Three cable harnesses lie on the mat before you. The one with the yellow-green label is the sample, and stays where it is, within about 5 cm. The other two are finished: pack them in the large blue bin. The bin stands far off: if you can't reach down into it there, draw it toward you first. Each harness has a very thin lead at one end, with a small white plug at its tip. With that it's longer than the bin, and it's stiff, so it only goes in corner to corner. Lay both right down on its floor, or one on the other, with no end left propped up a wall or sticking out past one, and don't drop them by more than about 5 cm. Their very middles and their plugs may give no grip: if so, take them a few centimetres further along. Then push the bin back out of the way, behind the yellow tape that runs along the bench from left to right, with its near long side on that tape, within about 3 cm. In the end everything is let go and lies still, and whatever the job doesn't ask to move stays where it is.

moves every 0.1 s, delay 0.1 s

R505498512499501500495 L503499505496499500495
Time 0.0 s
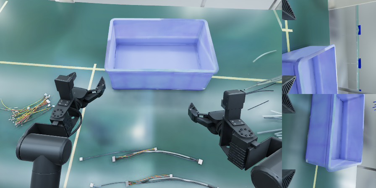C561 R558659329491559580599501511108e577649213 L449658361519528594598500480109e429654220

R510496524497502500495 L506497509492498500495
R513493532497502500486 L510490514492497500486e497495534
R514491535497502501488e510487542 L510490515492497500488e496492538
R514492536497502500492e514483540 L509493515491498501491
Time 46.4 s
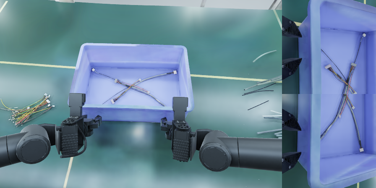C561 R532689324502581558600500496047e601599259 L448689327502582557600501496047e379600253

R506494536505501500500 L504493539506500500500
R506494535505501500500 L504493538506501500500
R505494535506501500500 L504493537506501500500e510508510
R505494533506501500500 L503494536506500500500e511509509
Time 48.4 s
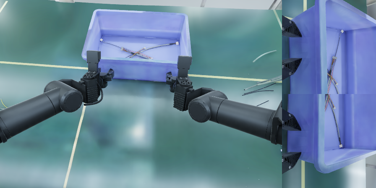C561 R541685376506563578600501492047e584600271 L457686383506564577600501492048e404609273

R503497514 L501494516
R502497513502501500500 L501495514
R502498514503501500500 L501496516502500499500
R503497514 L502495516503500499500
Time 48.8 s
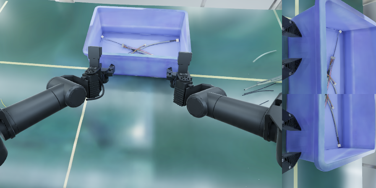C561 R542685382506561579600501492047e581602272 L457685389506562579600501492048e408609275

R502497509 L501495510
R502497508 L501496508
R502497509502500500500 L501496509502501500500
R503496509 L501496510
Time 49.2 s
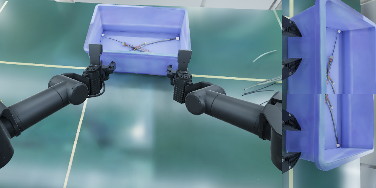C561 R542684386507559580600501491047e578602273 L458685393507560580600500491048e412610276

R502497508 L501496510
R502498509501501500500 L501495511502500500500
R502498508 L501495510e507504501
R501498505 L501496506
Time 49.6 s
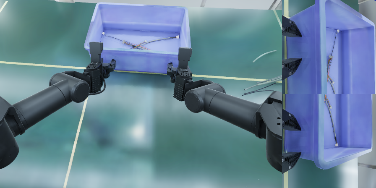C561 R543684389507558581600500491047e576603274 L458684396507559581600501490048e414610277

R501498502 L501497502
R501499501 L501498501
R500499501 L501498501
R500498501 L500498501
R501498501 L500498501
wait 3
R500493492 L500493492
R499487484 L500487484
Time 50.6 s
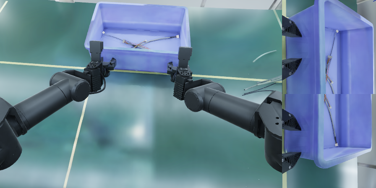C561 R544682388508558581600501490047e578602273 L459682396507558581600501491048e412610276

R497481472 L499481472
R496476464 L499477464
R496473462 L500475461
R496473462 L501475461
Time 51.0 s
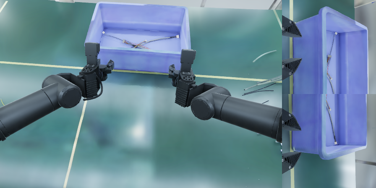C561 R543673375508558581599500490047e589596269 L457672383507558582600501491048e400607271

R496474462 L501476461
R496475461 L500475461e474496478
R497486476 L500487476e485500486
R497496492 L501499491
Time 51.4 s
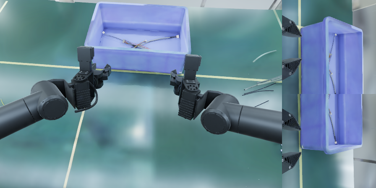C561 R542663362507558581600501490047e598592265 L457662371507557582600500491048e390604265

R499501498 L499505496
R499502498 L498505497
R499502498 L498505497
R499502498 L499505497
R499502499 L499504498
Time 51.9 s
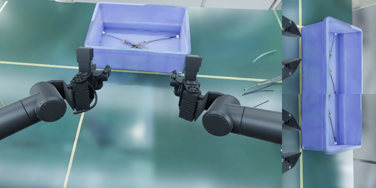C561 R542663362507558581600501490047e599591264 L457663370507558581600500491048e389605264

L500503499
L500502499
hold
hold
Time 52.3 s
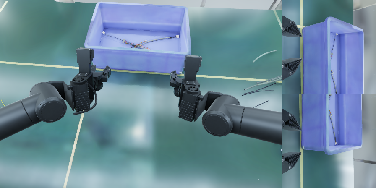C561 R542663362507558581600501491047e598591264 L457663370507558581600501491048e389605264

hold
hold
hold
hold
